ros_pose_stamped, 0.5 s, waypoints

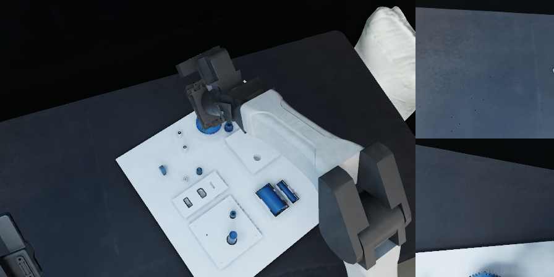R 535 -156 49, 61 10 -79, 17 -99 0, 29. L 330 251 208, 73 0 -69, 1 -100 2, 74. Camera 148 7 755, 42 -18 -89, -37 -93 1
right_pose: {position: {x: 0.5349, y: -0.1558, z: 0.0490}, orientation: {x: -0.942, y: -0.082, z: -0.323, w: 0.026}}
right_gripper: {position: 0.0291}
left_pose: {position: {x: 0.3303, y: 0.2506, z: 0.2080}, orientation: {x: 0.919, y: 0.008, z: 0.395, w: 0.005}}
left_gripper: {position: 0.0738}

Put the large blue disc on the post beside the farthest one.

right_pose: {position: {x: 0.4870, y: -0.1065, z: 0.0757}, orientation: {x: -0.898, y: -0.128, z: -0.417, w: 0.060}}
right_gripper: {position: 0.0000}
left_pose: {position: {x: 0.3303, y: 0.2504, z: 0.2080}, orientation: {x: 0.919, y: 0.008, z: 0.395, w: 0.005}}
